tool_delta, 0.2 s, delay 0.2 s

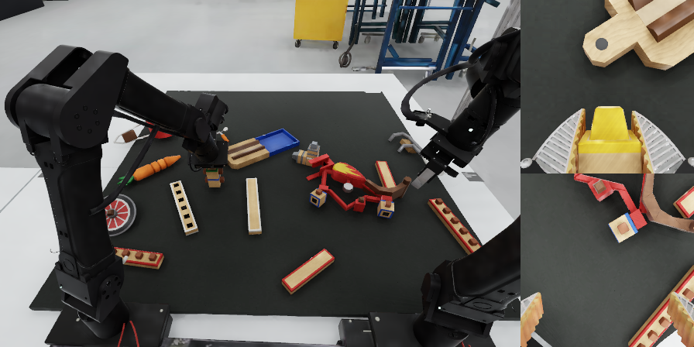R 330 365 423, -17 97 18, 72 0 69, 80. L -136 502 622, 4 85 53, 100 -2 -3, 30. Camera 566, -1 66 76, 100 1 0

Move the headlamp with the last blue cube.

R500500500500500500501 L491498511501496501511
